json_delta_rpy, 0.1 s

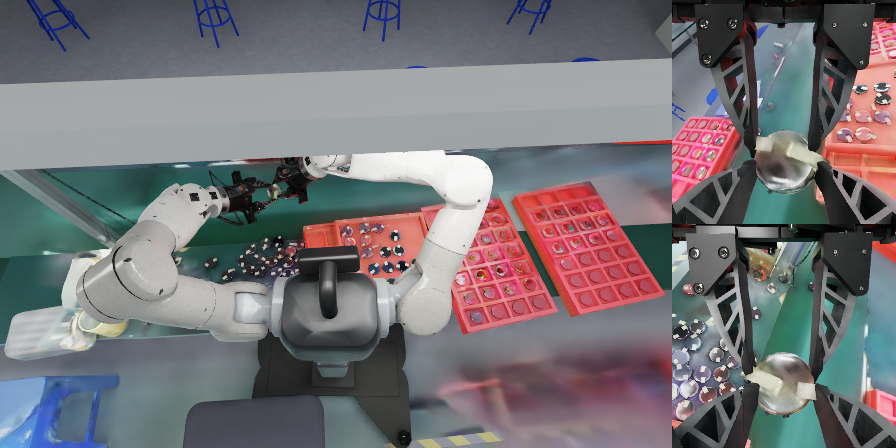R 367 134 408, 7 66 -75, 89 30 34, 37. L 358 163 405, 44 -69 -57, -89 -29 -34, 38. Camera -195 0 1253, 46 -3 -89, -6 -100 0

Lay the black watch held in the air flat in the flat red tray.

{"right": {"position": {"x": -0.1, "y": -0.2, "z": 0.4}, "grip": 0.00}, "left": {"grip": 0.71}}
